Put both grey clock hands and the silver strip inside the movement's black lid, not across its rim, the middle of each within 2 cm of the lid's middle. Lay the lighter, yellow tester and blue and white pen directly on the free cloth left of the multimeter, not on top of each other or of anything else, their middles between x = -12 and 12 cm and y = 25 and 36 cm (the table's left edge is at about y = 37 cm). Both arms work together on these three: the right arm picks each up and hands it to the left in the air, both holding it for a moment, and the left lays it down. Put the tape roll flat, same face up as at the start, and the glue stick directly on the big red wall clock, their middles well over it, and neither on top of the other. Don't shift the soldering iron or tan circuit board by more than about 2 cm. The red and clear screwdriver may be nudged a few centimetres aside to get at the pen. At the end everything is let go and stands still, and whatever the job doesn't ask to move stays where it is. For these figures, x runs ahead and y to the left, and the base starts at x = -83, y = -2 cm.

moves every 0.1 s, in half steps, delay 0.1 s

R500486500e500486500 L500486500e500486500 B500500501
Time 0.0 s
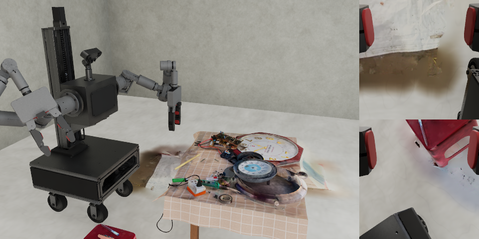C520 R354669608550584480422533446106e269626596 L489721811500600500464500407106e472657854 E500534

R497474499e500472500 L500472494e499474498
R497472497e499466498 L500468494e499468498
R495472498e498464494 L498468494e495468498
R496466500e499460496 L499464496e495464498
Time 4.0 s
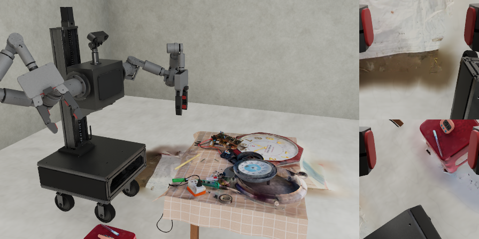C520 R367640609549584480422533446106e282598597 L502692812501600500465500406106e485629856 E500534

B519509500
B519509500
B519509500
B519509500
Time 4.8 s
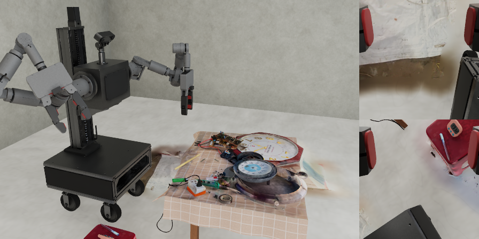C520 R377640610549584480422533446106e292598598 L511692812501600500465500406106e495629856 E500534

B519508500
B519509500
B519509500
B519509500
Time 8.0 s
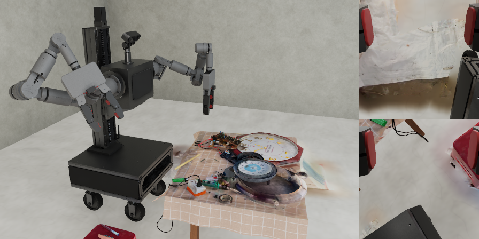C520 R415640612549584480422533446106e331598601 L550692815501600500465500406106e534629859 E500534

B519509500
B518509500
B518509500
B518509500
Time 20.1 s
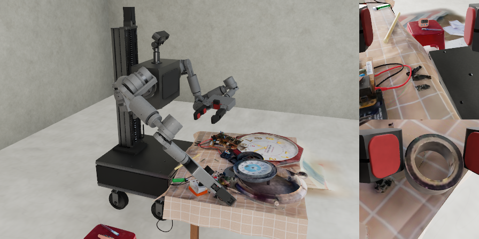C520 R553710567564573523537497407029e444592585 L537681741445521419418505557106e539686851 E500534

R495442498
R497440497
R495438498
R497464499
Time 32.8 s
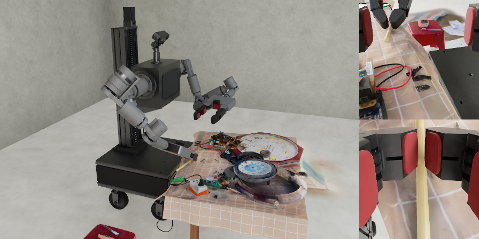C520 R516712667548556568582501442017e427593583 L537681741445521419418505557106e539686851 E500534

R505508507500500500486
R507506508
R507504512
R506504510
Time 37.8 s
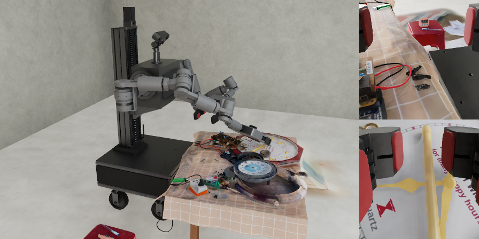C520 R628707712564553556566500425056e502609639 L537681741445521419418505557106e538686851 E500534

R492456490500500500509e487464477
R489438487e482448475
R465434464493500505518
R440436444487502511527
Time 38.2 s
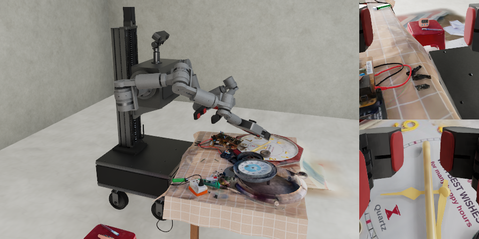C520 R625696709563554556566500425063e498598636 L537681741445521419418505557106e538686851 E500534

R425452433483502517523
R418466433482500520527
R437474447485500517515
R451484461487500511513
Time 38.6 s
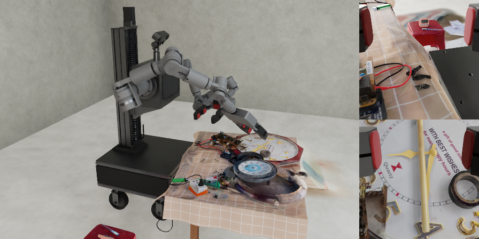C520 R610687694557567547565499424102e489576637 L537681741445521419418505557106e538686851 E500534

R476490482493500505500
R494498496
hold
hold
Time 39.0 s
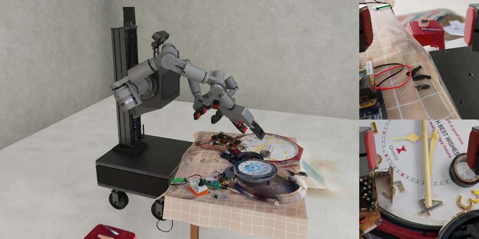C520 R605685691554571545565499424106e486570640 L537681741445521419418505557106e539685851 E500534

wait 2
R500486500e501488497 L500486500e500486500
R500472500e501474497 L500472500e500472500
R502464499e502466499 L500464500e500464500
R500464500e503466501 L500464500e500464500
R500464500e501466502 L500466500e500466500
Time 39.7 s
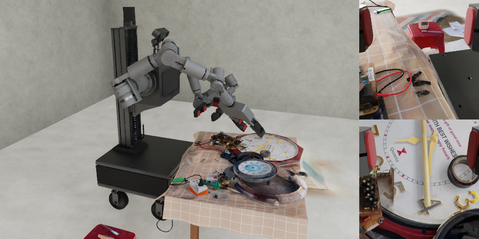C520 R604681691554572545565499424106e486565640 L537676741445521419418505557106e539680851 E500534

R500464500e502466499 L500466500e500466500
R500466500e502466499 L500464500e500464500
R500464500e502466499 L500464500e500464500
R500464500e502466499 L500466500e500464500
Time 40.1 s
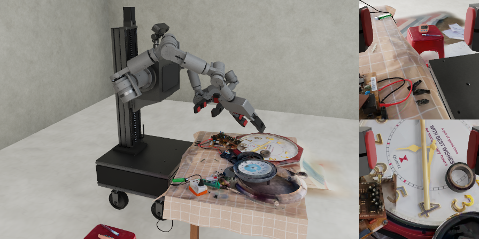C520 R604675691554571545565499424106e486559640 L537670741445521419418505557106e539674851 E500534

R500464500e503466501 L500466500e500464500
R500466500e503466501 L500464500e500464500
R500466500e502468499 L500464500e500466500
R500464500e502466499 L500464500e500466500
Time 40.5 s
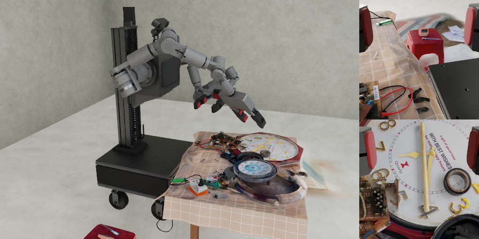C520 R604667691554571545565499424106e486551640 L537662741445521419418505557106e539666851 E500534

R500464500e502466499 L500466500e500464500
R500464500e502466499 L500466500e500464500
R500466500e503466501 L500464500e500464500
R500466500e503466501 L500464500e500464500
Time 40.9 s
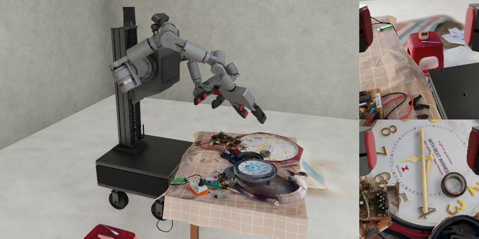C520 R604660691554572545565499424106e486544640 L537655741445521419418505557106e539659851 E500534

R500464500e502466499 L500466500e500466500
R500464500e502466499 L500466500e500466500
R500466500e503466501 L500464500e500464500
R500466500e502466499 L500464500e500464500
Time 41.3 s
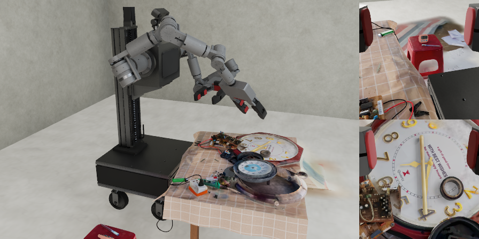C520 R604653691554571545565499424106e486537640 L537648741445521419418505557106e539652851 E500534

R500464500e502466499 L500464500e500466500
R500464500e500466500 L500466500e500466500
R500464500e502466499 L500466500e500464500
R500466500e502466499 L500464500e500464500
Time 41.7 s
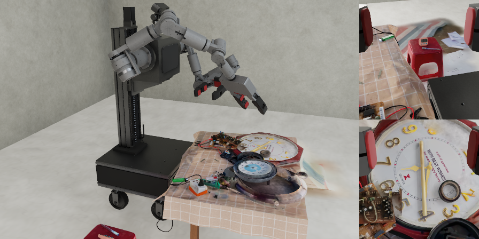C520 R604647691554571545565499424106e486531640 L537642741445521419418505557106e539646851 E500534

R500466500e503466501 L500464500e500464500
R500464500e501466502 L500466500e500466500
R500464500e500466500 L500466500e500466500
R500478500e502478499 L500478500e500476500
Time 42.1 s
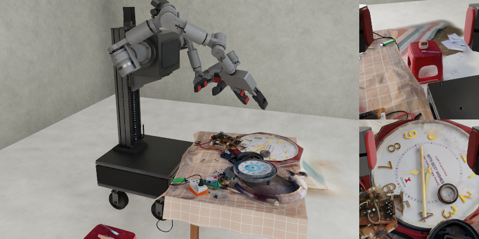C520 R604639691554571545565499424106e486524640 L537634741445521419418505557106e539639851 E500534

R500492500e502492499 L500490500e500490500
Re502498499 Le500496500
Re502498499 Le498498501
Re502498499 Le497498499
Re502498499 Le497498499
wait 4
R475518503508498503500 L501532497500494500500
R449538507517498504500 L502562495498490501500
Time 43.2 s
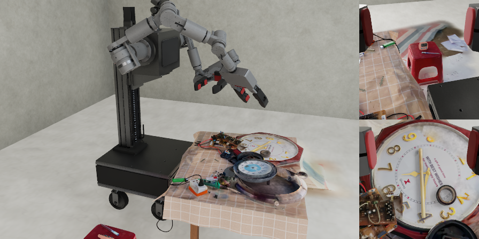C520 R604637691554571546565500424106e486523638 L537633741446521419418505556106e537638851 E500534

R424558508526500507500 L502598493499486503500
R409568510531500507500 L501620491499482503500
R402574508533500509500 L503628492499480503500
R400578507533500509500 L503626492497480503500
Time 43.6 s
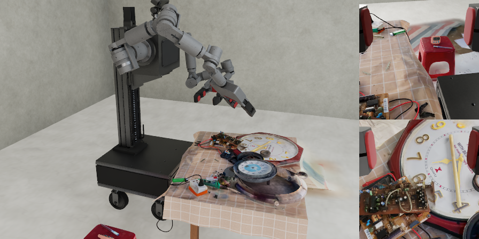C520 R586651694549564559566518427106e483533618 L538654739455519413412505547106e523643853 E500534

R398578497536498510500 L502600493498484501500
R399576488539498511500 L500572494498488501500
R396572474530510506500 L501536497498494501500
R395570457521522498500 L502510499
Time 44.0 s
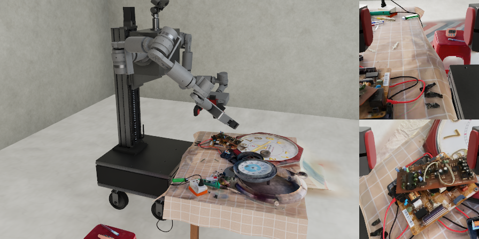C520 R565667694545550574564540434106e473559597 L538673738464518408407505537106e511646853 E500534

R405558436515530494500
R411550419512534493500
R415546406509534495500
R417538401509532495500
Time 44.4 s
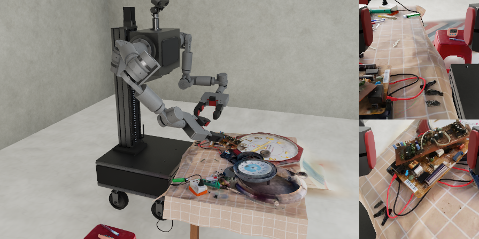C520 R544679681562539568552544427106e446578583 L539674738464518408407505537106e510646853 E500534

R417536397499528496500
R422532397489524500500e416484494
R422532393480522503500e424462497
R428524397474520504500
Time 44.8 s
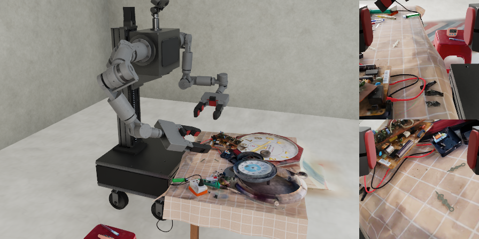C520 R530685662574538556540542418106e425582581 L538674738464518408407505537106e511646853 E500534

R426526392470520505500
R424526392472518505500
R424526394474518504500
R422526395474518506500
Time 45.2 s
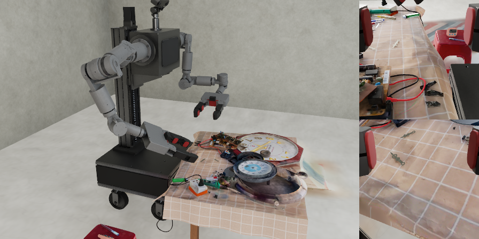C520 R511691638579550534525523406106e408571582 L538674738464518408407505537106e511646853 E500534

R426522398474518506500
R429522401474516504500
R443518421482512503500
R462512446488510503500
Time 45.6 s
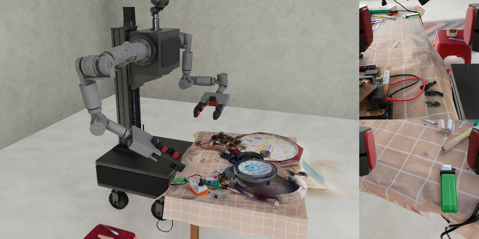C520 R497695617581557514514505401106e403567583 L538674738464518408407505538106e511646853 E500534

R481504473494506500500
R495502493
R500500500
hold
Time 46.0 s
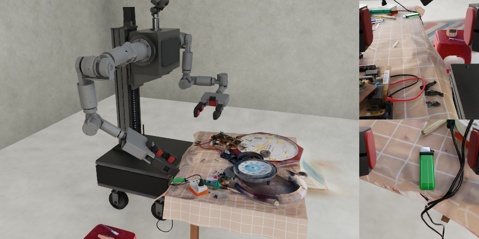C520 R492697612581558509510501401106e403567583 L538674738464518408407505538106e511646853 E500534

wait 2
R499514498498500501460
R498528494498500501460
R496534495500500500486
R496534495500500500488
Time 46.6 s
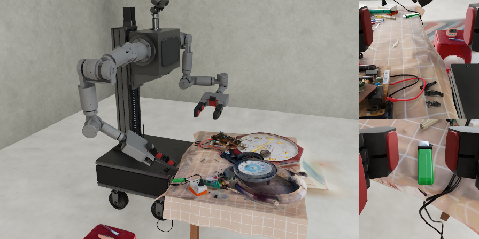C520 R491701611581558508510501401054e405570583 L538674738464518408407505538106e511646853 E500534

R499532498
R502532499
R506530500499500498508
R511526502
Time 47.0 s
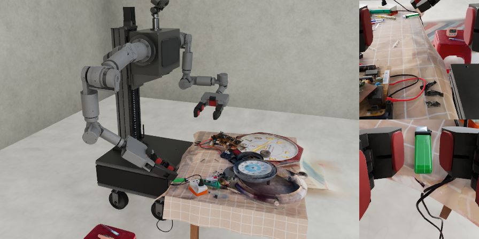C520 R491708610581558508510500401050e408577583 L538674738464518408407505538106e511646853 E500534

R514520503
R516516502500500500508
R516510502500500500507
R518506502
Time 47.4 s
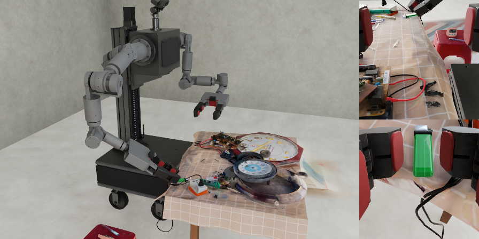C520 R495711611582557508510500401048e410582583 L538674738464518408407505538106e511646853 E500534

R518506502
R519504503500500500511
R510506503500500500479
R502506499500500500475
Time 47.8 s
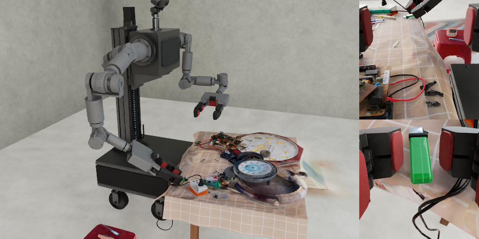C520 R498712611582557508510500401039e411584583 L538674738464518408407505538106e511646853 E500534

R499506503501500502483
R500506500500500500482
R500506500
R500504500
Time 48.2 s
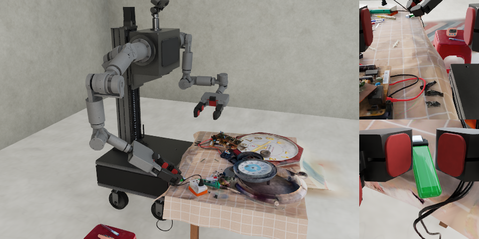C520 R499713611582557508510499401003e411585583 L538674738464518408407505538106e511646853 E500534

hold
R500502500
R500502500
R498502501
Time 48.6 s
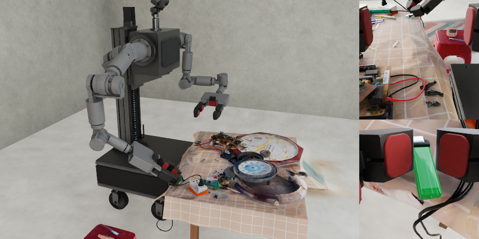C520 R500713611582556508510499401003e411585583 L538674738464518408407505538106e511646853 E500534

R496484500
R493464498
R491450499
R494442496
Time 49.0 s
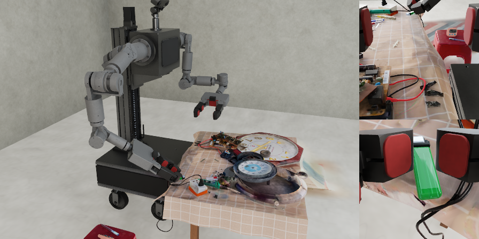C520 R499709611582557508510500401003e410581583 L538674738464518408407505537106e511646853 E500534

R495440498
R494440496
R497466497
R499492498
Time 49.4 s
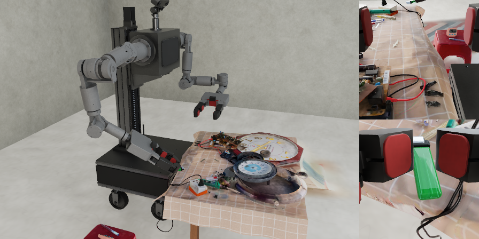C520 R498698611582557508510500401003e405570583 L538674738464518408407505537106e511646853 E500534

hold
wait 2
R509492529502490495498
R519484559505478490498
R527476590506468483498
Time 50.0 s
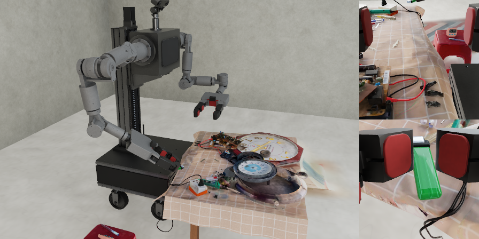C520 R498696614582556513515500401003e405570583 L538674738464518408407505538106e511646853 E500534

R537468610506462478498
R539468620507458480498
R539468620505458481498
R539466620504458488498
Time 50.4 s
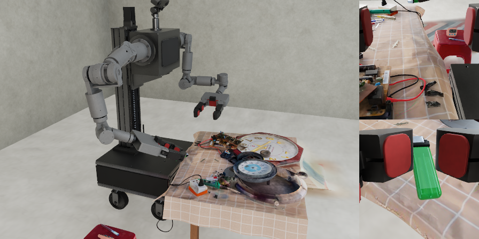C520 R505691637582543538542501409003e411576582 L538674738464518408407505538106e511646853 E500534

R538466618501458497498e549484489
R541466615499458498498e563478490
R543466614499458498498
R539468616491458506498
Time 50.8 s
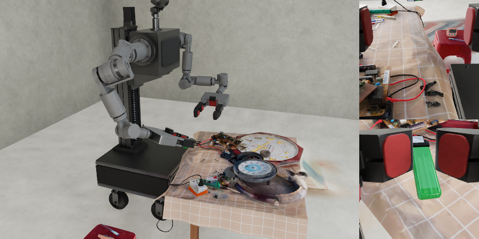C520 R514683662568539562567500426003e423574580 L538674738464518409407505538106e511646853 E500534

R539468616484458508498
R541472609480460508498
R539468611478458511498
R531474589482466509498e642414560
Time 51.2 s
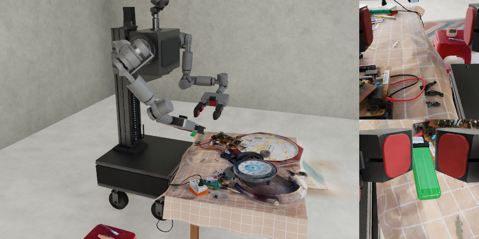C520 R522676687544550575586500450003e445562583 L538674738464518409407505538106e511646853 E500534

R521482565487476505498
R510492532494488502498
R503498507
hold
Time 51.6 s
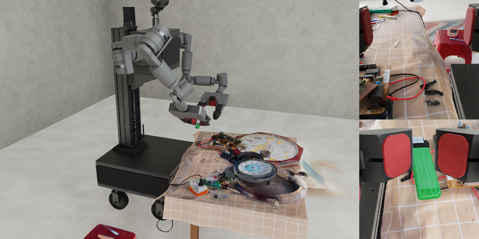C520 R526673700530557577593499464003e466551592 L539674739465518408407505537106e510646853 E500534

hold
hold
L491500476498496501500
L482502453494494502500
L473504425491490504500
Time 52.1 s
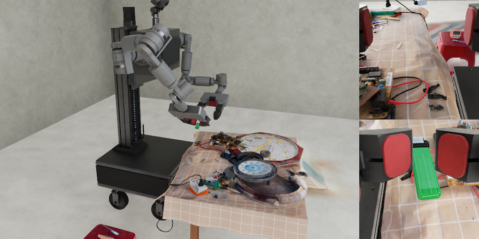C520 R526673699530557577593500464003e465551592 L538673735466516407406505535106e508647851 E500534

L465502404489488504500
L468504412491492504489
L475504424494496502489e479500480
L482504436498498501490e496502495
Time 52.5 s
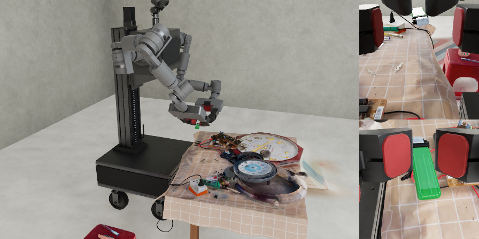C520 R526673699530557577593500464003e465551592 L531673716472508404404505529092e498648841 E500534

L485504444500500500486
L486504454500500500467
L491504461500500500476
L495502476500500500493e513502516
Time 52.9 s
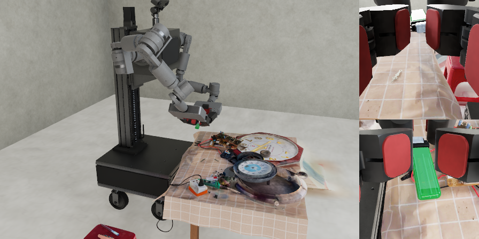C520 R525674699530557576593500464003e465551592 L528675706472508404404505528041e498648839 E500534

L495500487500500500467e514504531
L499502492500500500484
L498500494500500500482
L496500491
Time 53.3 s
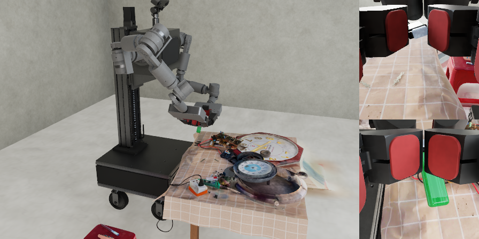C520 R526674698530558576593499464002e465551592 L528676702473508404404505528011e499648841 E500534

L497504486e512502515
L498502490e517502521
L499498492
L500500496
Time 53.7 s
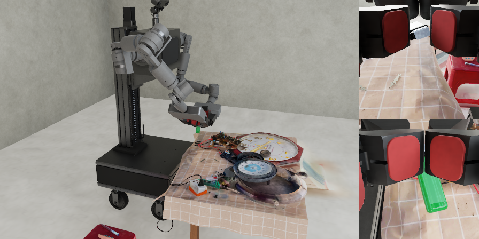C520 R525674698530558576593499464002e465551592 L527676700472508404404505529004e501648843 E500534

hold
Le507500512
Le507500512
hold
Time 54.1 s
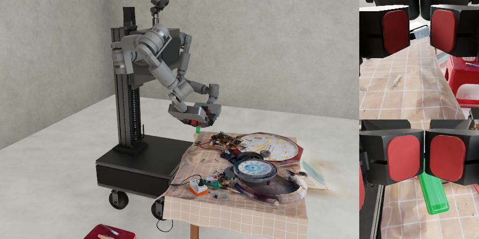C520 R525674698530558576593499464002e465551592 L526676700472508404404505529004e502648844 E500534

hold
hold
R496490491
R491482478
R494486468500492500540
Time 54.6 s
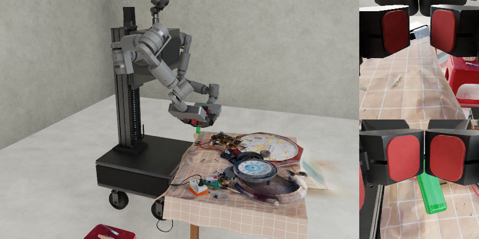C520 R526672697530557576593499464002e465550592 L527676700472508404404505528004e502648844 E500534

R499492464502484499540
R500494461504482499540
R499496460504482500540
R497496465504482500540
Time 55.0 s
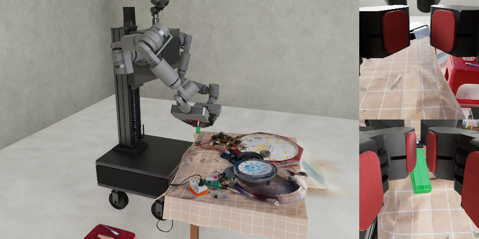C520 R526670688523556580596499473055e465550593 L526676700472508404404505529003e502648844 E500534

R496496467503482501532
R495498483503490501538
R500500496500498500509
hold
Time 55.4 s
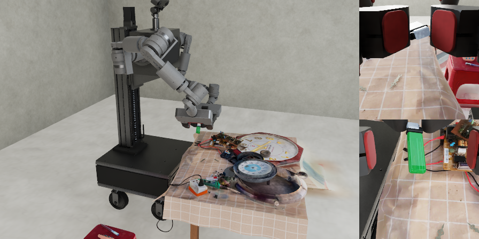C520 R526670682516555582598500481106e469554594 L526676700472508404404505529003e502648844 E500534

hold
hold
hold
R498512507500498500460
R497524514502496499460
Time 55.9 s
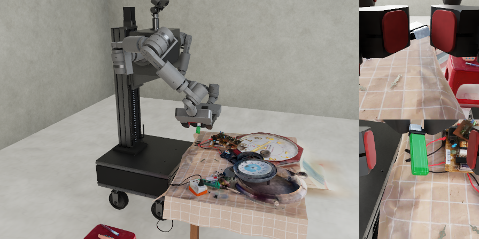C520 R525670683515554583598501482082e470554594 L526676700472508404404505529003e502648844 E500534

R496528517502496499486
R498526516500496500487
R499522515500498500495
R500520517500500500489
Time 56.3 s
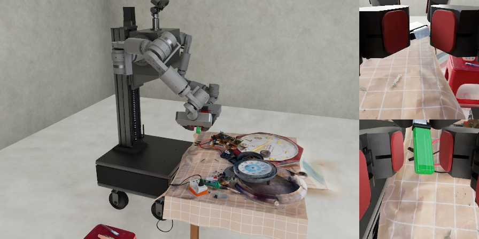C520 R524675686513554583599501484050e472559595 L526676700472508404404505529003e502648844 E500534

R502512510500500500480
R501504504500500500465
R500502504
R500502506
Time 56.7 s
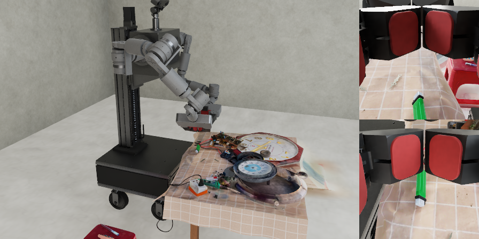C520 R525678688513554583599501484002e474561596 L526676700472508404404505529002e502648844 E500534

R500502506
R500502504
hold
hold
